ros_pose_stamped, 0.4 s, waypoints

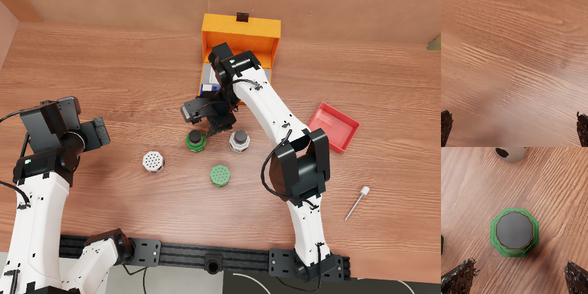R 353 54 110, -25 47 -85, 87 50 2, 67. L 294 358 158, 59 22 -77, 34 -94 -1, 89. Camera 56 -8 814, 32 2 -95, 7 -100 1
right_pose: {position: {x: 0.3533, y: 0.0541, z: 0.1100}, orientation: {x: -0.477, y: -0.834, z: -0.148, w: 0.233}}
right_gripper: {position: 0.0666}
left_pose: {position: {x: 0.2937, y: 0.3584, z: 0.1582}, orientation: {x: -0.928, y: -0.164, z: -0.330, w: 0.062}}
left_gripper: {position: 0.0887}

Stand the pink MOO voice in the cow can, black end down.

right_pose: {position: {x: 0.3365, y: 0.0795, z: 0.0507}, orientation: {x: -0.489, y: -0.828, z: -0.125, w: 0.244}}
right_gripper: {position: 0.0656}
left_pose: {position: {x: 0.2937, y: 0.3584, z: 0.1582}, orientation: {x: -0.928, y: -0.164, z: -0.329, w: 0.062}}
left_gripper: {position: 0.0896}
